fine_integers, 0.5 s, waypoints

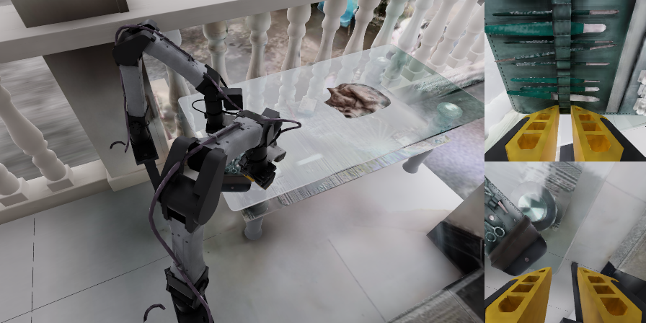R 289 -101 99, 11 5 -99, 42 -91 0, 29. L 268 196 17, 3 0 -100, -40 -92 -1, 12. Camera 39 -555 791, 26 59 -76, 92 -40 0
28906,-10098,9861,-30427,-6650,-1857,2876,26802,19567,1659,-30716,6461,-540,1178

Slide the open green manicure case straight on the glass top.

28927,-10082,9889,-30427,-6650,-1857,2818,25048,13612,1759,-31237,687,-558,0
